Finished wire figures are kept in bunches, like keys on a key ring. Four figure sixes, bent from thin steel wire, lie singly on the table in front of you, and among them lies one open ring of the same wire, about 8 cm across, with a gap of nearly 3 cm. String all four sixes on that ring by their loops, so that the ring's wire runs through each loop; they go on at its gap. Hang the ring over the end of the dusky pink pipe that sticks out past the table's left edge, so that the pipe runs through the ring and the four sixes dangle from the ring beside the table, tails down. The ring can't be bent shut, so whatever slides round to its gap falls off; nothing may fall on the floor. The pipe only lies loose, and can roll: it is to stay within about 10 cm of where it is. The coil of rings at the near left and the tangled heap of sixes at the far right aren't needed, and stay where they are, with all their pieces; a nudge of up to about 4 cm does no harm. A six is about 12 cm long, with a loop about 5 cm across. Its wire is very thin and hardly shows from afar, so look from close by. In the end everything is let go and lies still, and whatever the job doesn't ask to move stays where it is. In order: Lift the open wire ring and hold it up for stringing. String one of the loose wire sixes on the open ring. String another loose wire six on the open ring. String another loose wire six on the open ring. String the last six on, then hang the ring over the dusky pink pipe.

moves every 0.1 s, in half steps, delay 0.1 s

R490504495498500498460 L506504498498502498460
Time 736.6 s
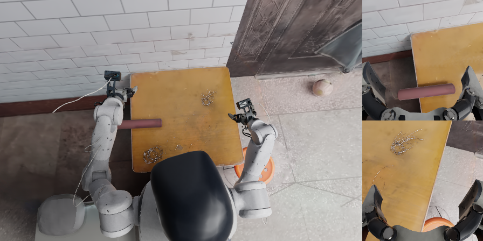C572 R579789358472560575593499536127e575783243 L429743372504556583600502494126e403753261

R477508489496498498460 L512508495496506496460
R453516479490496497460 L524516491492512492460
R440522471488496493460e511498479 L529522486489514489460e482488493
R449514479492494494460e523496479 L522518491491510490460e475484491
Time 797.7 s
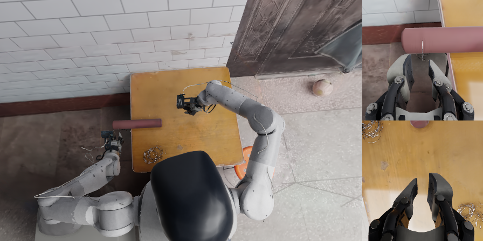C572 R504794355445583491503513599015e581699309 L402817330496547588600500505023e376726234

L502478468
L501496488
L500502498
hold
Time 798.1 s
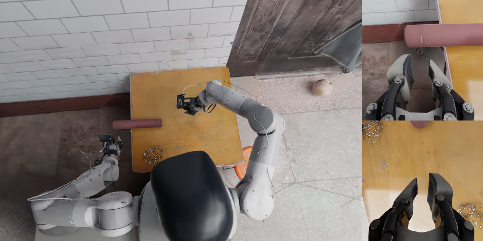C572 R504794355445583491503513599015e581699309 L402813324496547588600500504023e374721231

hold
hold
hold
hold
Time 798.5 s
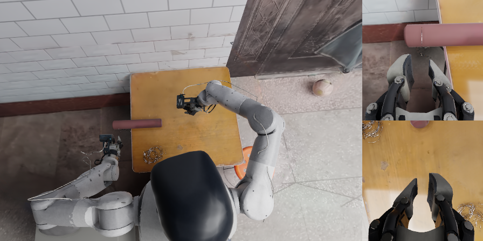C572 R504794355445583491503513599015e581699309 L402813324496547588600500504023e374721231

hold
hold
hold
hold
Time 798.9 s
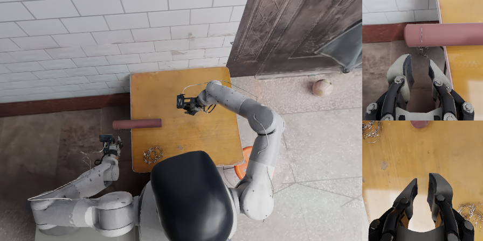C572 R504794355445583491503513599015e581699309 L402813324496547588600500505023e374721231

hold
hold
hold
hold
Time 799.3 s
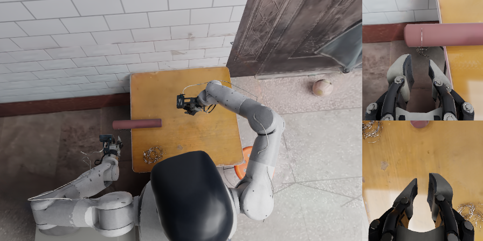C572 R504794355445583491503513599015e581699309 L402813324496547588600500505023e374721231

done
